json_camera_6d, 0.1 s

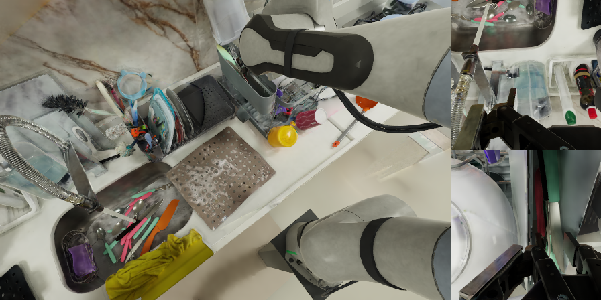R 72 -261 679, -23 12 96, -82 51 -26, 29. L -450 237 352, -29 4 96, -83 49 -28, 88. Camera 1014, 0 -44 -90
{"right": {"position": [0.072, -0.261, 0.679], "rotation": [0.523, 0.852, 0.018, -0.820, 0.509, -0.262], "gripper": 0.029}, "left": {"position": [-0.450, 0.237, 0.352], "rotation": [0.483, 0.869, 0.108, -0.825, 0.493, -0.276], "gripper": 0.088}}

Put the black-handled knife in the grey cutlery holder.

{"right": {"position": [0.078, -0.266, 0.638], "rotation": [0.552, 0.834, 0.026, -0.803, 0.540, -0.252], "gripper": 0.029}, "left": {"position": [-0.450, 0.237, 0.352], "rotation": [0.483, 0.869, 0.108, -0.825, 0.493, -0.276], "gripper": 0.088}}
